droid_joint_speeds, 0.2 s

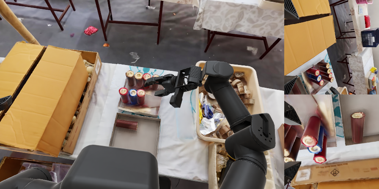R joints -69 -32 69 -60 22 -60 42, 503 -7 177, 1 70 -71, 11 71 70, 78. L joints 64 49 120 -135 84 76 -42, 266 435 446, 75 -32 -58, -39 -92 1, 108. Camera 99 -52 923, 44 9 -89, 20 -98 0

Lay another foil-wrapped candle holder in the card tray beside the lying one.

[0.10, -0.01, 0.10, 0.09, -0.79, 0.34, 0.47, 0.28, 0.00, 0.00, 0.00, 0.00, 0.00, 0.00, 0.00, 0.00]
